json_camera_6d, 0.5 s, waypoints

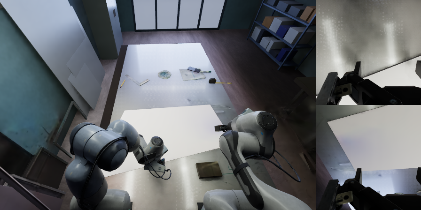R 382 141 843, 1 25 97, -100 1 1, 88. L -31 445 1084, -8 70 71, -99 -13 2, 88. Camera 1109, -1 -68 -73
{"right": {"position": [0.382, 0.141, 0.843], "rotation": [0.003, 0.967, -0.255, -1.000, 0.006, 0.012], "gripper": 0.088}, "left": {"position": [-0.031, 0.445, 1.084], "rotation": [-0.100, 0.703, -0.704, -0.992, -0.125, 0.016], "gripper": 0.088}}

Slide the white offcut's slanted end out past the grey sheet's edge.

{"right": {"position": [0.382, 0.141, 0.843], "rotation": [0.003, 0.967, -0.255, -1.000, 0.006, 0.012], "gripper": 0.088}, "left": {"position": [-0.027, 0.447, 1.089], "rotation": [-0.104, 0.711, -0.696, -0.992, -0.126, 0.019], "gripper": 0.088}}
